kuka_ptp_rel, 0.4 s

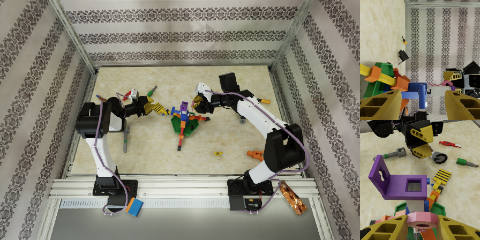R joints 19 89 67 -26 -46 -37, 325 -63 216, 18 84 -51, 97 -23 -4, 27. L joints 3 118 40 78 71 -91, 381 151 139, 32 -95 0, 0 0 100, 43. Camera -173 -11 966, 49 2 -87, 0 -100 -2

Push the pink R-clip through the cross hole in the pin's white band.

R: PTP_REL {A1 0.16, A2 -0.25, A3 -0.17, A4 0.25, A5 0.33, A6 0.46}
R: GRIP(0.0)
L: GRIP(43.7)
